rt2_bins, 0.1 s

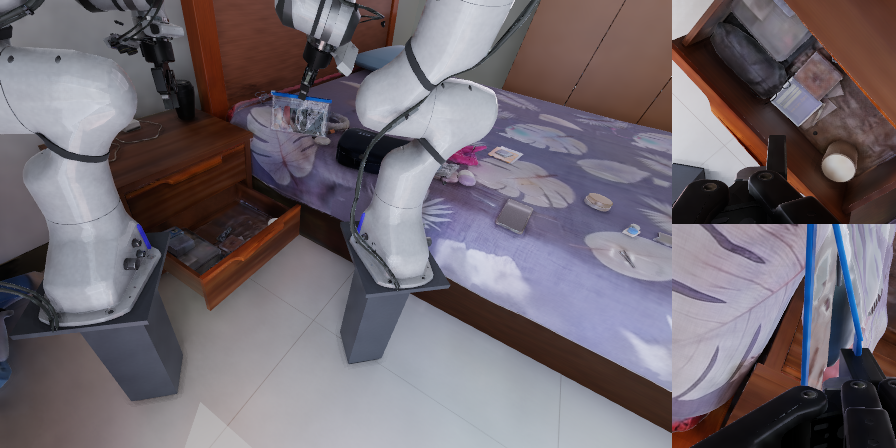R 454 -149 571, 32 20 -93, -90 37 -23, 2. L 471 232 517, -29 -10 -95, 96 -2 -29, 66. Camera -524 7 895, 73 -24 -64, -22 -97 12

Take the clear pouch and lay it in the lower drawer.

0 127 137 125 128 128 133 255 128 121 131 128 126 128 65
